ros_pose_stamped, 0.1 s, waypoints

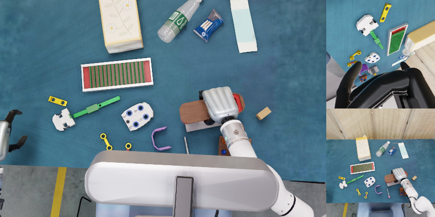R 392 -119 143, -14 51 -85, 97 24 -1, 57, tips -27 94 124, -41 139 140, -43 79 92, -54 79 74, -68 84 61. L 321 419 184, 42 -62 -67, 88 10 46, 65, tips 36 81 129, 53 140 138, 49 78 87, 63 78 74, 72 83 55. Camera 209 1 1117, 19 1 -98, 3 -100 0
right_pose: {position: {x: 0.3923, y: -0.1195, z: 0.1433}, orientation: {x: -0.592, y: -0.757, z: -0.167, w: 0.221}}
right_gripper: {position: 0.0573}
right_thumb: {thumb_x: -0.0266, thumb_y: 0.0941, thumb_z: 0.1236}
right_index: {index_x: -0.0413, index_y: 0.1392, index_z: 0.1401}
right_middle: {middle_x: -0.0427, middle_y: 0.0793, middle_z: 0.0924}
right_ring: {ring_x: -0.0542, ring_y: 0.0789, ring_z: 0.0741}
right_little: {little_x: -0.0684, little_y: 0.0842, little_z: 0.0614}
left_pose: {position: {x: 0.3207, y: 0.4195, z: 0.1840}, orientation: {x: 0.670, y: 0.621, z: -0.062, w: 0.402}}
left_gripper: {position: 0.0647}
left_thumb: {thumb_x: 0.0358, thumb_y: 0.0811, thumb_z: 0.1292}
left_index: {index_x: 0.0529, index_y: 0.1398, index_z: 0.1383}
left_middle: {middle_x: 0.0494, middle_y: 0.0780, middle_z: 0.0866}
left_ring: {ring_x: 0.0632, ring_y: 0.0782, ring_z: 0.0738}
left_little: {little_x: 0.0722, little_y: 0.0835, little_z: 0.0546}

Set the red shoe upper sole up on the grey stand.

right_pose: {position: {x: 0.3925, y: -0.1235, z: 0.1273}, orientation: {x: -0.599, y: -0.756, z: -0.162, w: 0.208}}
right_gripper: {position: 0.0328}
right_thumb: {thumb_x: -0.0267, thumb_y: 0.0939, thumb_z: 0.1239}
right_index: {index_x: -0.0413, index_y: 0.1388, index_z: 0.1401}
left_pose: {position: {x: 0.3206, y: 0.4191, z: 0.1847}, orientation: {x: 0.671, y: 0.622, z: -0.058, w: 0.399}}
left_gripper: {position: 0.0714}
left_thumb: {thumb_x: 0.0357, thumb_y: 0.0815, thumb_z: 0.1290}
left_index: {index_x: 0.0529, index_y: 0.1393, index_z: 0.1382}
